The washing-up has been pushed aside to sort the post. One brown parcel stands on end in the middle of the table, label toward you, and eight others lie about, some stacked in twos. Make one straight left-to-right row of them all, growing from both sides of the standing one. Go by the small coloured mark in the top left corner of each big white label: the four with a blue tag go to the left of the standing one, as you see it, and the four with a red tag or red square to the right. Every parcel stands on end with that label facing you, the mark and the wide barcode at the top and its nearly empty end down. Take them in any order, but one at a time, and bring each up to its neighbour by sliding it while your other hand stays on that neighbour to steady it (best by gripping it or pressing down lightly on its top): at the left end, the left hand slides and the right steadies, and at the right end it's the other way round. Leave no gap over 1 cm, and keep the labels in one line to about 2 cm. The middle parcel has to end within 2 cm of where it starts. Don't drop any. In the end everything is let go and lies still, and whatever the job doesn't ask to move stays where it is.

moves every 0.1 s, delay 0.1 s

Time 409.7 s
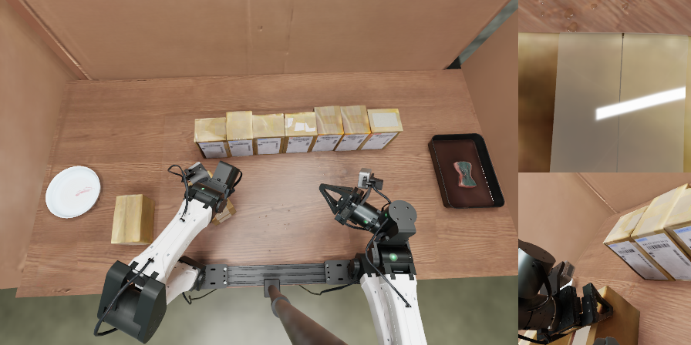C571 R537671296422509562549571551000 L456711304474592530581505558093

L509500506481505481500
L511498504482504481500
L512497502482503481500
L513497501483502481500
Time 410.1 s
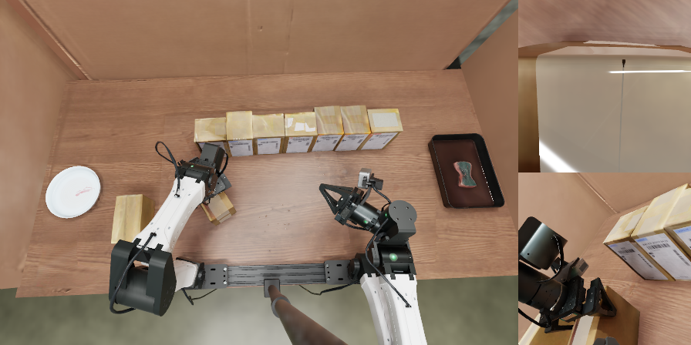C571 R537671296422509562549571551000 L456713304487599507583507555093

L513496501484501481500
L513496500484501481500
L513496500484500481500
L512498501489500484500
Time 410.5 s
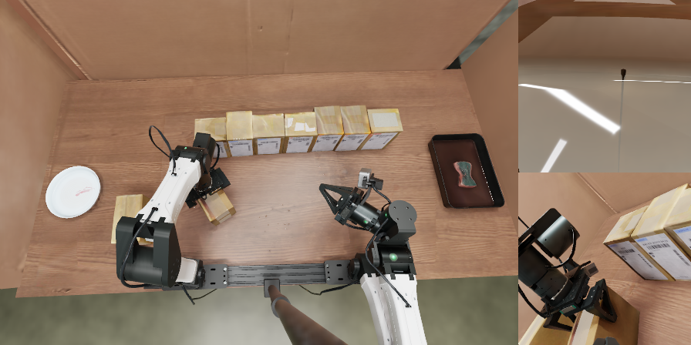C571 R537671296422509562549571551000 L457713301501599484584508554093

L511500502494500488500
L510500502498500491500
L508500502498499493500
L506501501498498494500
